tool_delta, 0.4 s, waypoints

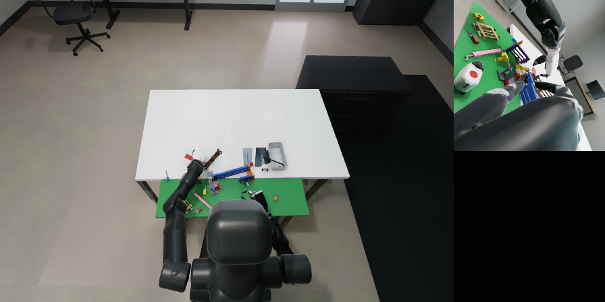R 85 1093 461, -86 21 47, 14 -79 60, 15, tips 2 94 165, 2 130 184, -10 96 122, -27 101 119, -48 106 117. L -179 1201 736, -44 87 23, 47 0 88, 56, tips -5 90 166, -4 161 173, 7 110 114, 24 113 115, 42 111 114. Camera 1249, 1 83 56, 100 -1 0

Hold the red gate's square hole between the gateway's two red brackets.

R500500500500500500505t500500500i500499500 L496512508501499499507t500501500i500499500
